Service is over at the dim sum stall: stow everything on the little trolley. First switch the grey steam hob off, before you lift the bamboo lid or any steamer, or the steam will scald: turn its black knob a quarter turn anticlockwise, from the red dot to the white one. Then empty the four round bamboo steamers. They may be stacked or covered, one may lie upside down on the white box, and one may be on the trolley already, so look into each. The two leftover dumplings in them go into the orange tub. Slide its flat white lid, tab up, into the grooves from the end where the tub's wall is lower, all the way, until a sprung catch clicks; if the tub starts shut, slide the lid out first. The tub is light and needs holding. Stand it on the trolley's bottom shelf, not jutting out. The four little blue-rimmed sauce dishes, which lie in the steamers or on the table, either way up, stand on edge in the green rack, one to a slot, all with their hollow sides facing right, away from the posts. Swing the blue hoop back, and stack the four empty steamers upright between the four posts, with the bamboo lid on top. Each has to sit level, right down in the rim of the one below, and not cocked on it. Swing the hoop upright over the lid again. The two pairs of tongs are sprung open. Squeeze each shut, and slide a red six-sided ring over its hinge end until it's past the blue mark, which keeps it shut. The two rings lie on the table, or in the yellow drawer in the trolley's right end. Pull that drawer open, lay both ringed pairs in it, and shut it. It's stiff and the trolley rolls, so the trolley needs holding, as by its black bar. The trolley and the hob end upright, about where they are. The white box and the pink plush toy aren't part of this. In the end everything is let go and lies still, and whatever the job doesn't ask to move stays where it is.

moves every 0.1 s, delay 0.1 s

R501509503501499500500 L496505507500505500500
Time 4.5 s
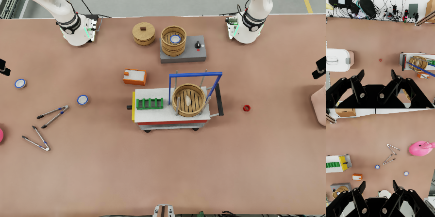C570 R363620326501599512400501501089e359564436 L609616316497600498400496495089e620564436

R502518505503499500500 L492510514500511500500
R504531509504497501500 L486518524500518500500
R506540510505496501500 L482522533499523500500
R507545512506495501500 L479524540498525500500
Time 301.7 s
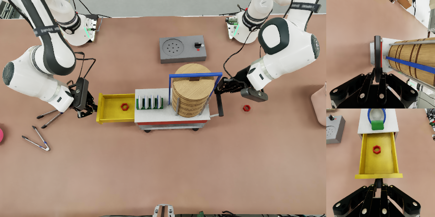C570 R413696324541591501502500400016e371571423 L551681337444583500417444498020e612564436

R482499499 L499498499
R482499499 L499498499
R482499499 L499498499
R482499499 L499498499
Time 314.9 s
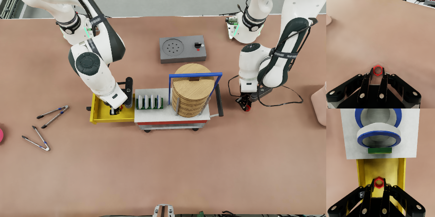C570 R438698327500600500503500400032e386577420 L604731336524587458414500450032e607577412

R500500501499500500467 L500501500501500500468
R500500501499500500467 L500501500501500500468
R499500500
R499501500
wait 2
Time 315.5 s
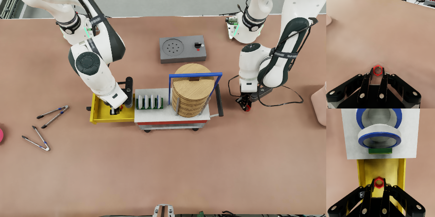C570 R439698327500600500503500400032e386577420 L605731336525587458414500450032e607577412

hold
hold
R499491501
R499481501
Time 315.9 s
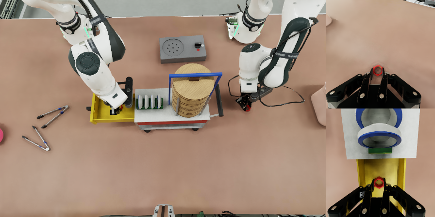C570 R439698327500600500503500400032e386576421 L605731335525588459414501450032e607577412

R500466502
R500456505
R500457505
R506462513
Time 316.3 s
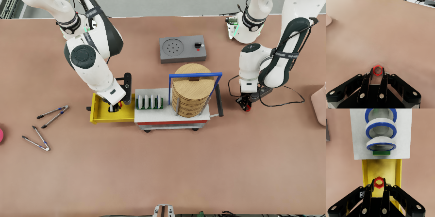C570 R439690328502600499503499400032e383574424 L605731335525588459414501449032e607577412

R511468520
R517476527500500504490
R520481533500500504490
R521487536500500504490
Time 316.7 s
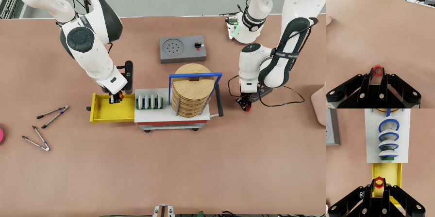C570 R444680334503600500505500400032e381571429 L604731336524588459414500450032e607577412

R519491537500501504490
R519496536499502504490
R519499535499502504490
R520504533499502503490
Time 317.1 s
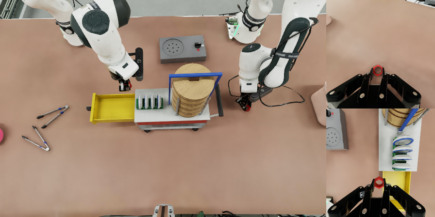C570 R453677346502600501506501400032e381569433 L604731336524588459414500450032e607577412

R522507531499502503490
R524511527498502503490
R526513524497502503490
R529516520497502503490
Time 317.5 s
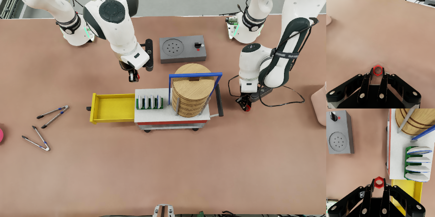C570 R461679357501600502506502400032e382568436 L604731336524588459414500450032e607577412

R532519517497502502490
R535523512498502502490
R537527508498502503490
R539530505498503503490
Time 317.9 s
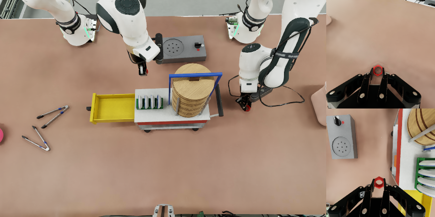C570 R470683366501600501506501400032e385569437 L604731336524588459414500450032e607577411

R542530502498503503490
R544531499498502502490
R544532498498502502490
R544533496498502502490
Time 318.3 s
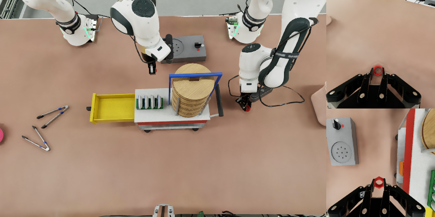C570 R480691372501600502505502400032e391573435 L604731336524588459414500450032e607577411

R544535496498502502490
R544536496498502502490
R544537496498502502490
R543539496498502502490
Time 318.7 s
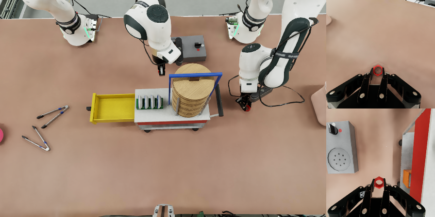C570 R490699375501600502505502400032e399578432 L604731336524588459414500450032e607577411

R542540495497502502490
R542541495497502502490
R542541495498502502490
R542541495498502502490
